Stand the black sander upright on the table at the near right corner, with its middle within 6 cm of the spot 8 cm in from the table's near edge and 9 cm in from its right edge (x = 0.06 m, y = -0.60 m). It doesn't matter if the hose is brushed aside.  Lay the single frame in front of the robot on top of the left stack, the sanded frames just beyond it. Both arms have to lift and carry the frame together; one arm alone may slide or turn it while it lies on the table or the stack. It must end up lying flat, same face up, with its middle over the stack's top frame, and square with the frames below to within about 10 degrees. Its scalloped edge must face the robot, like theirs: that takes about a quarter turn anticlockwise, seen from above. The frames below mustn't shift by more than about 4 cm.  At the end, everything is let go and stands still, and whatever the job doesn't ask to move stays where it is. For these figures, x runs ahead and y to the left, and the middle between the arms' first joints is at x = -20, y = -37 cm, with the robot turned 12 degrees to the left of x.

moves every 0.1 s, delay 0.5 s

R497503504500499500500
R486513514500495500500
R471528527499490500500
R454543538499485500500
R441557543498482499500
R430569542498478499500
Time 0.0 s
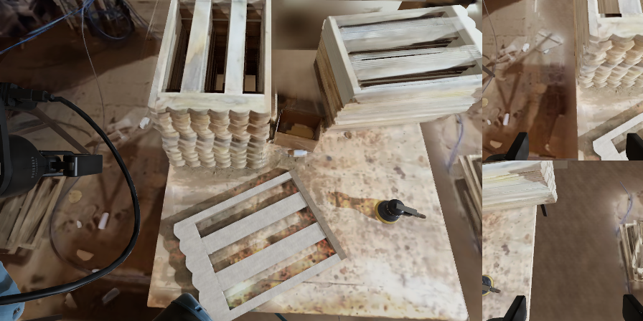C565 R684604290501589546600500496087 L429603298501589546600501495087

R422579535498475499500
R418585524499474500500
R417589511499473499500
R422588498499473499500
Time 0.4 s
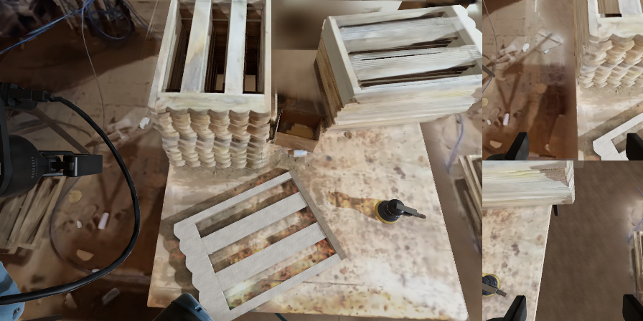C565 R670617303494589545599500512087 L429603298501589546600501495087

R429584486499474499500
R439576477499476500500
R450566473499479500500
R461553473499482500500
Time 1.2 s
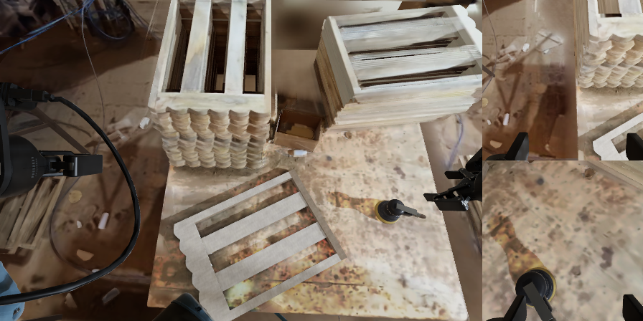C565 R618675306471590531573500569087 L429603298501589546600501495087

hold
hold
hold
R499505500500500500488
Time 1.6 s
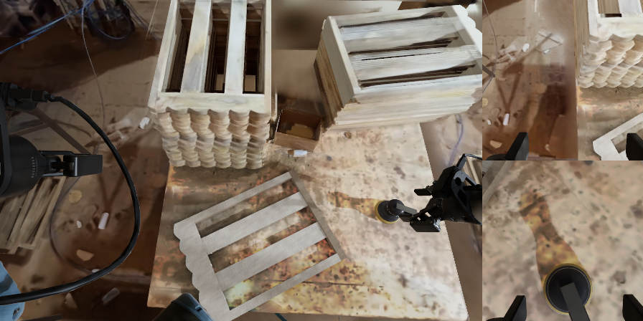C565 R610686300467591527563500578087 L429603298501589546600501495087

R498509501500500500488
R497512501500500500489
R498511501
R498510501
R499508501
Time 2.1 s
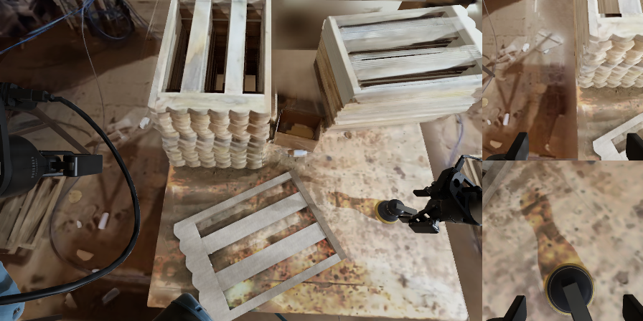C565 R610686300467591527563500578087 L429603298501589546600501495087

R499507501
R499506501
R498506501
R498506501
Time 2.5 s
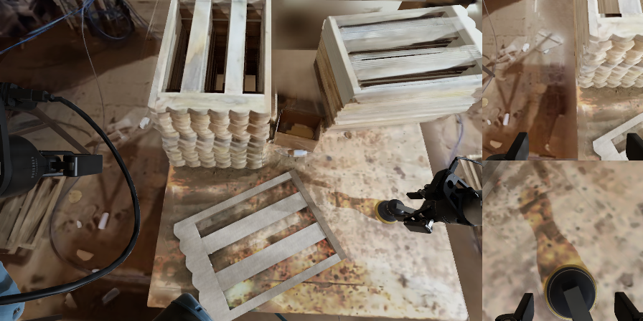C565 R609690300467591527563500578075 L429603298501589546600501495087

R498505501
R499505501
R499504500
R499504500
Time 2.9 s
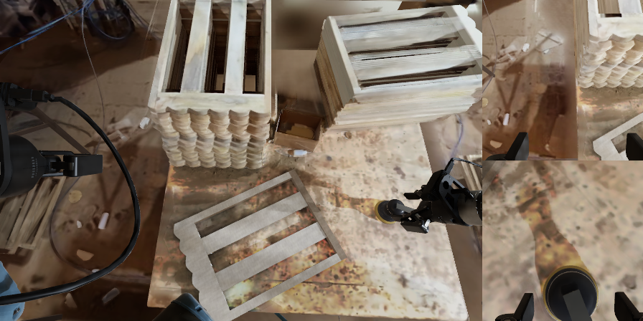C565 R609693301467591526563500578075 L429603298501589546600501495087

R499504500
R500504501
R500503501
R500503501
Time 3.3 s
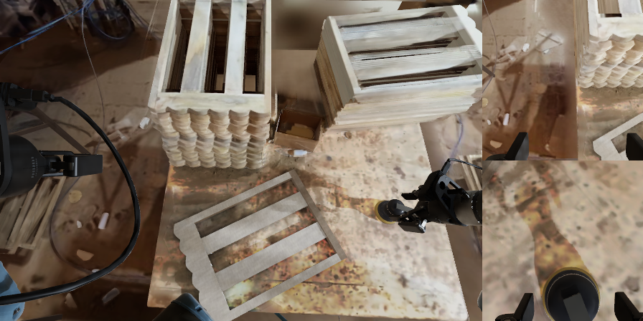C565 R608694301467591527563500578075 L429603298501589546600501495087

R499503501
R499503501
R499502501
R499502501
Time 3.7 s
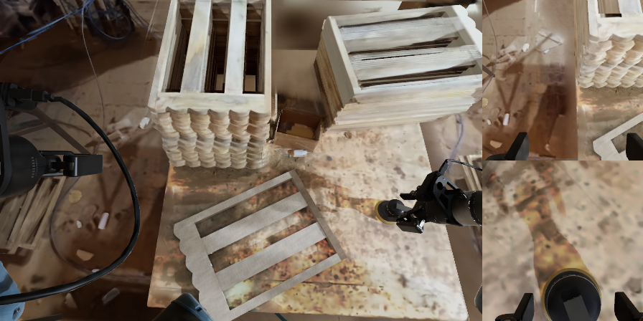C565 R608695302467591526563500578075 L429603298501589546600501495087

R499502501
R499502501
R499502501
R499502500
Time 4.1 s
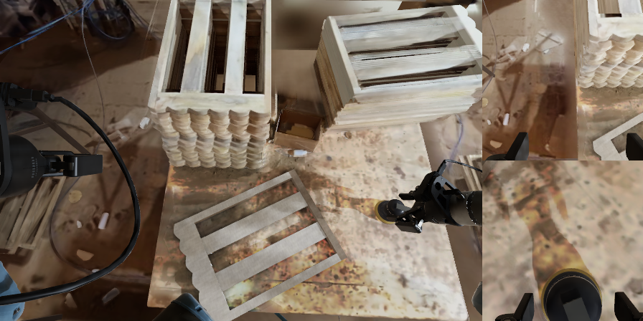C565 R608697302467591526563500578075 L429603298501589546600501495087

hold
hold
hold
hold
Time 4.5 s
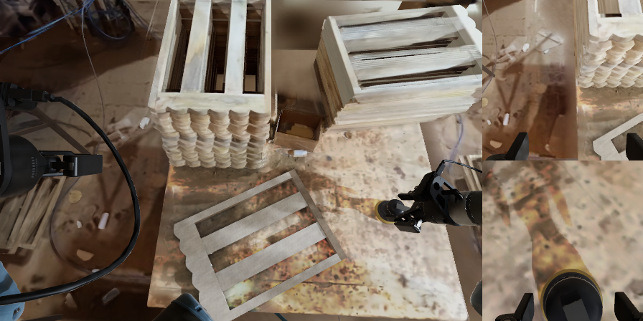C565 R608697302467591526563500578075 L429603298501589546600501495087

R500500500500500500460
R500500500500500500460
R500500500500500500460
R500500500500500500460
R500500500500500500460
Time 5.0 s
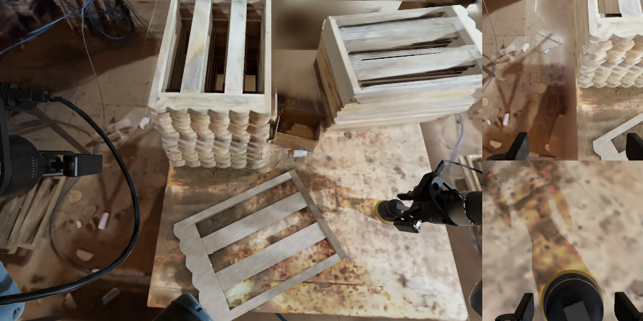C565 R607698302467591527563500578075 L429603298501589546600501495087

R500500500500500500460
R500500500500500500460
hold
hold
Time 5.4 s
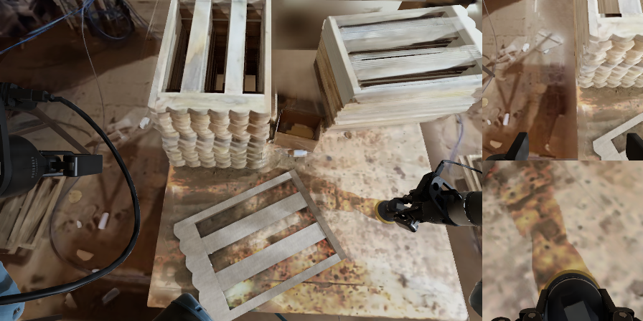C565 R607698302467591527563500578047 L429603298501589546600501495087

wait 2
R502492498
R505483497
R509468494
R511459492
R507469495
R502485498
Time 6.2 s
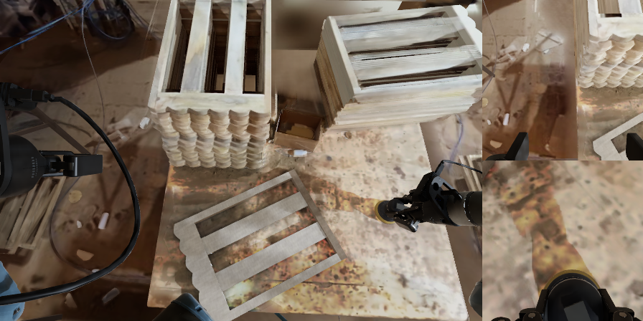C565 R608697302467591526563500578047 L429603298501589546600501495087

hold
R499498501
R499498501
R499498501
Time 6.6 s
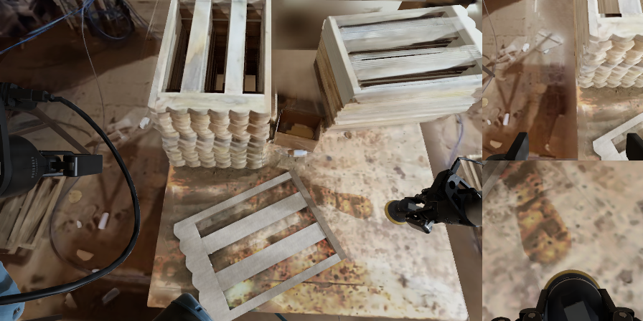C565 R611685299467591526563500578047 L429603298501589546600501495087

R499498501
hold
R499498500
R499499495499502500490
R498499488498504499490
R497500481497506499490
R497499476496507498490
R497500471496509498490
R499499467496511497490
R500501464496512497490
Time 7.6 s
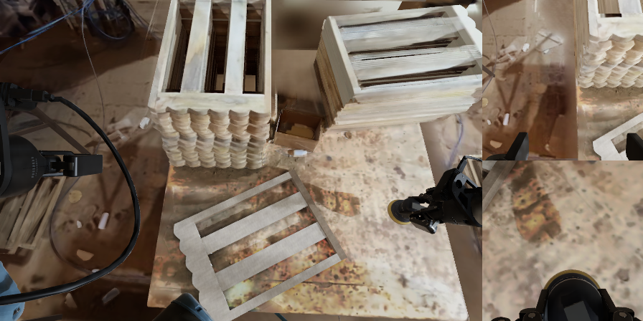C565 R611685297468591526565501576047 L429603298501589546600501495087

R503501464496513497490
R505503463497514497490
R508503464498515497490
R510504466499515497490
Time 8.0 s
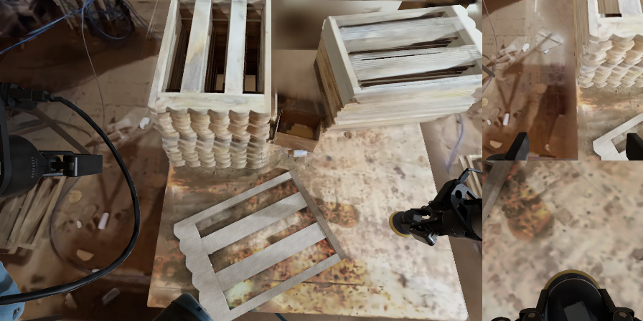C565 R610685289472593525571502570047 L429603298501589546600501495087

R512505469500515497490
R514507472502515497490
R514508475503515498490
R514508479504514499490
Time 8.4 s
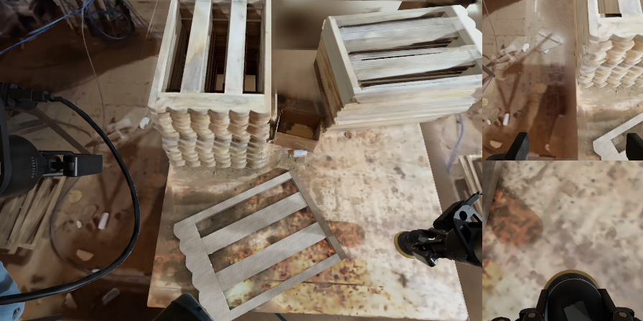C565 R611686274481595525584502555047 L429603298501589546600501495087

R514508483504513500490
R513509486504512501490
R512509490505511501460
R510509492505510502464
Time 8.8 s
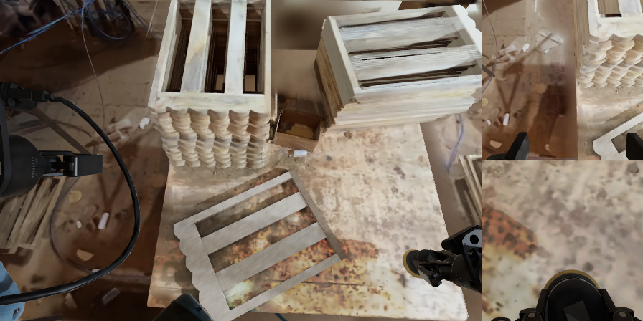C565 R616688263490595529592498538047 L429603298501589546600501495087

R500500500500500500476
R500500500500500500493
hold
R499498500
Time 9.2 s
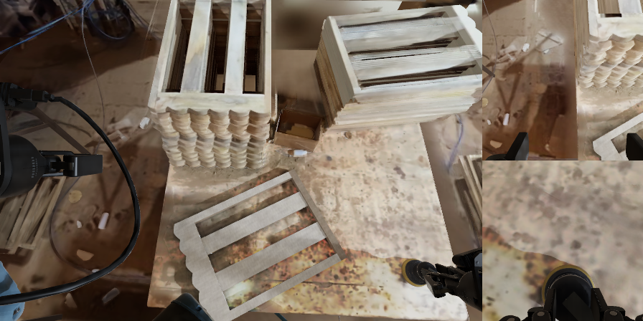C565 R619690259493594535597498524030 L429603298501589546600501495087

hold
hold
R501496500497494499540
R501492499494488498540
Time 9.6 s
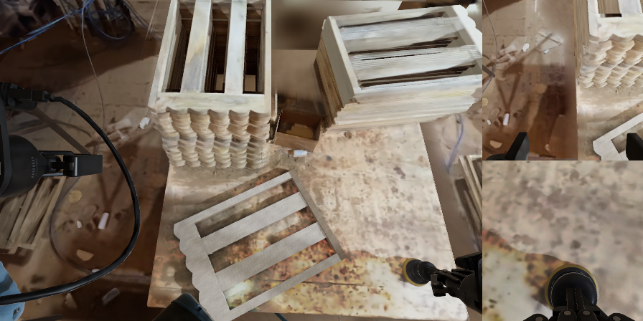C565 R619689258493593536597499523000 L429603298501589546600501495087

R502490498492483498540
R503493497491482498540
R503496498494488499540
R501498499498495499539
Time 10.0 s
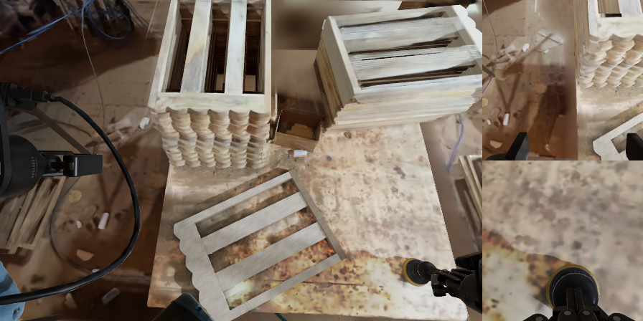C565 R619689258492593535597499524000 L429603298501589546600501495087

R500500500501500500526
R500501500500500500514
hold
hold
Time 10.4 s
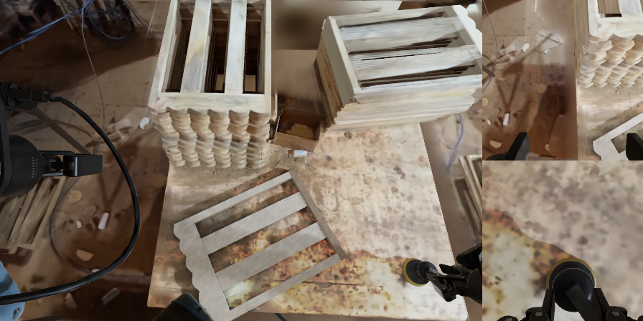C565 R620686258489597523590500544051 L429603298501589546600501495087

hold
hold
R500505501500497499500
R501509501499495499500
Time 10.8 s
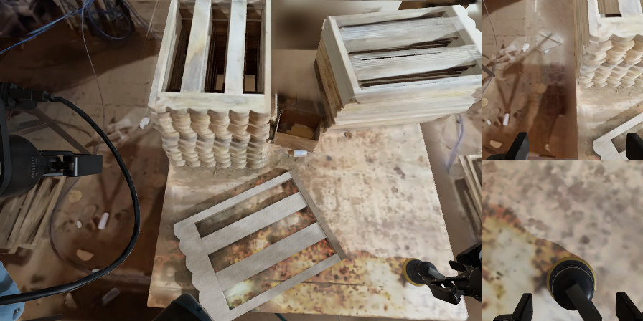C565 R620686257488597523590500544077 L429603298501589546600501495087

R501512501499493499500
R501511501499494499500
R501511501499494499500
R502510500499495499500
R502507500499496500500
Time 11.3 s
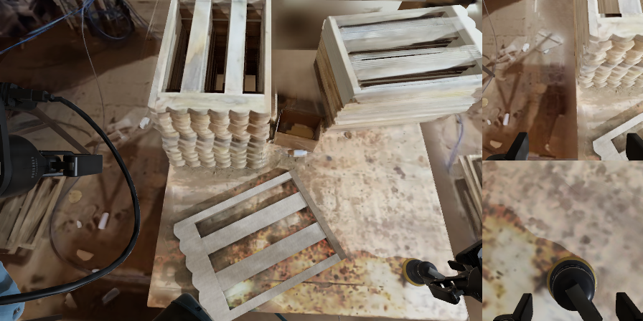C565 R619687258488597523588500547077 L429603298501589546600501495087

R500506500
R500506501
R500507500500499499500
R501506500
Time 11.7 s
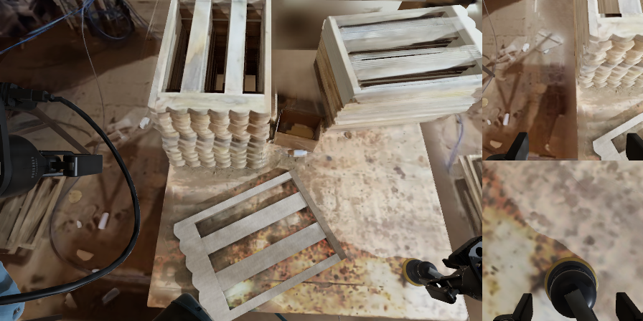C565 R620691258487597520585500553077 L429603298501589546600501495087

R500506500500498499500
R500505501
R500505501
R501504500
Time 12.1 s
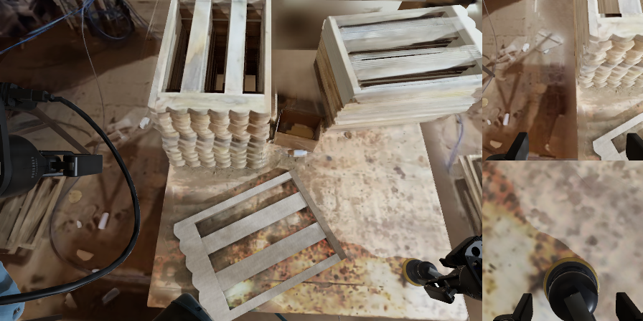C565 R619693258487597520584500555077 L429603298501589546600501495087

R501504500499499500500
R501504500
R500504500
R500503500
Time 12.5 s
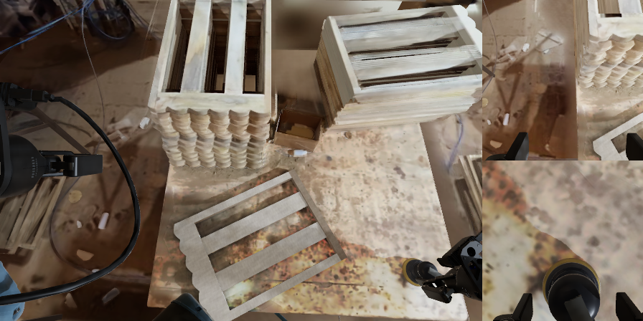C565 R619694259487597520583499556077 L429603298501589546600501495087

R500503500
R501503500500499500500
R500504500
R501504500
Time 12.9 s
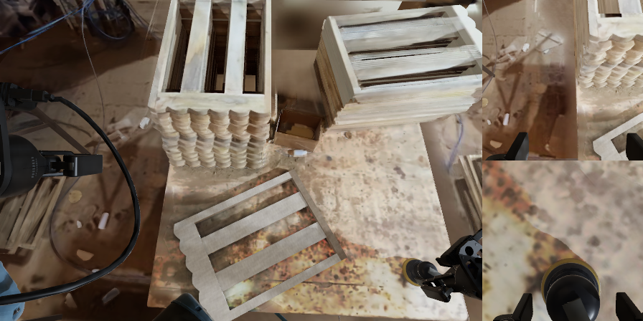C565 R619696259487597519582500557077 L429603298501589546600501495087

R500504500
R501503500500499499500
R501503500
R501502500
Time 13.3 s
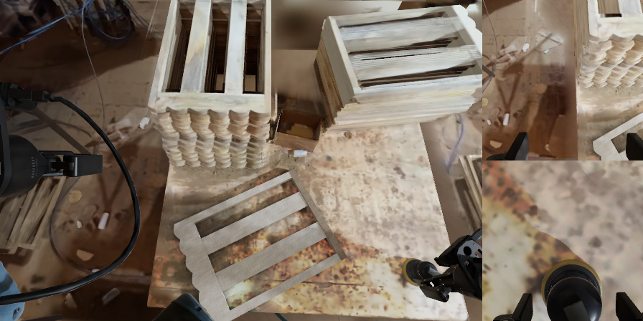C565 R619696259487597519582500558077 L429603298501589546600501495087

hold
hold
hold
R500500500500500500460
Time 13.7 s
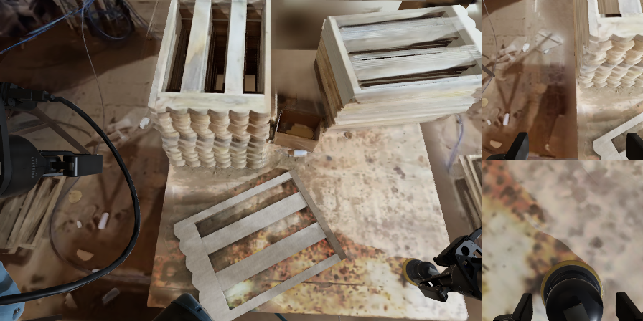C565 R619698259487597518581500558077 L429603298501589546600501495087

R500500500500500500460
R500500500500500500460
R500500500500500500460
R500499500500500500460
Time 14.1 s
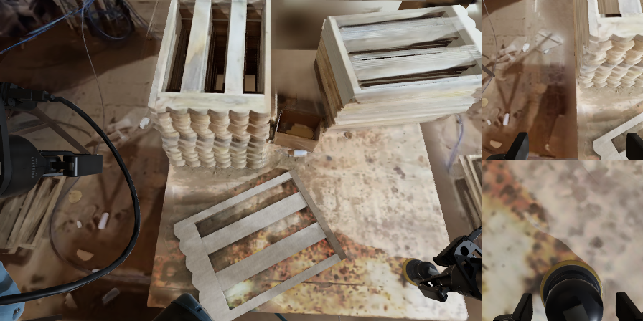C565 R619698259487597518581500559077 L429603298501589546600501495087

R499499500500500501460
R499499500500500501460
hold
hold
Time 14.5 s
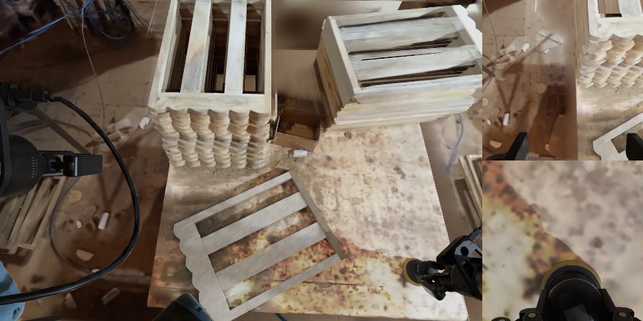C565 R619698259487597518581499559047 L429603298501589546600501495087

hold
hold
R500496499
R500492499
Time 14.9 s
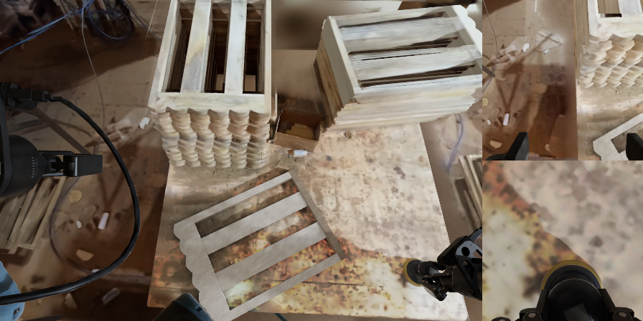C565 R619697259487597518581500559047 L429603298501589546600501495087

R500492497
R500495496
R501498494
R502499495
R502499495
R501499496
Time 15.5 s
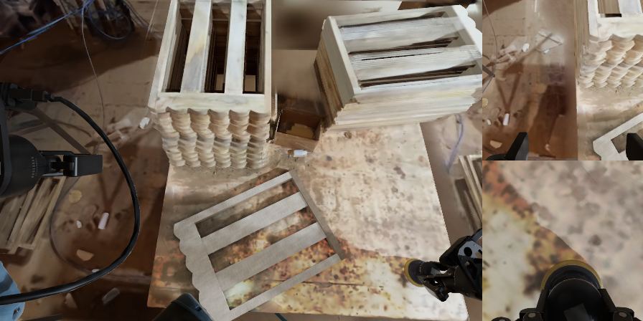C565 R620696258487597518581500559047 L429603298501589546600501495087

R501499496
R501500497
R501500497
R501500497
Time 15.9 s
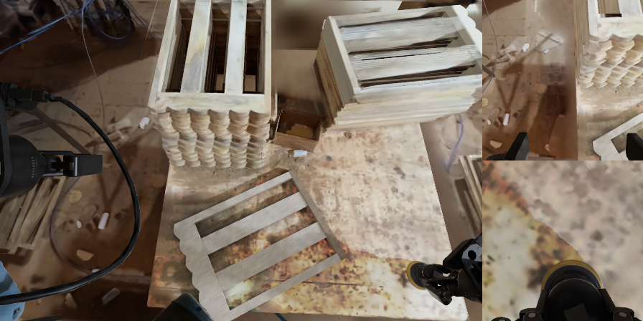C565 R620695256487597518581500559047 L429603298501589546600501495087

R501499497
R501500498
R500500498
R501500498
